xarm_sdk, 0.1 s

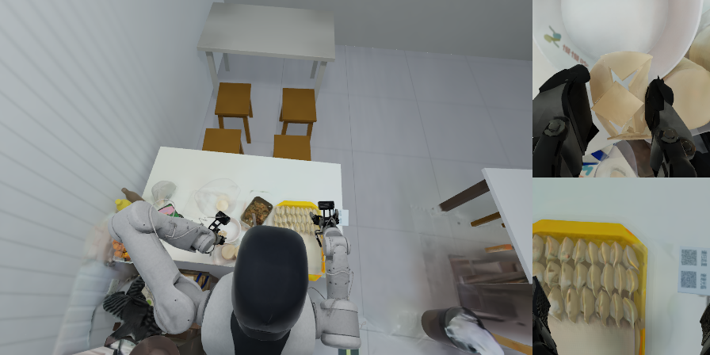R 461 -258 217, 81 9 -58, 13 -99 3, 120. L 308 241 120, 30 -16 -94, -47 -88 0, 38. Camera 30 -1 1364, 46 3 -89, 10 -99 2
right.set_servo_cartesian([461.1, -258.3, 217.2, 177.1, -54.4, 10.0])
right.set_gripper_position(850)
left.set_servo_cartesian([307.8, 240.6, 120.4, -179.9, -19.9, -28.3])
left.set_gripper_position(269)

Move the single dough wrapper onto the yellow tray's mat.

left.set_servo_cartesian([305.0, 202.4, 119.6, -180.3, -20.2, -33.9])
left.set_gripper_position(255)
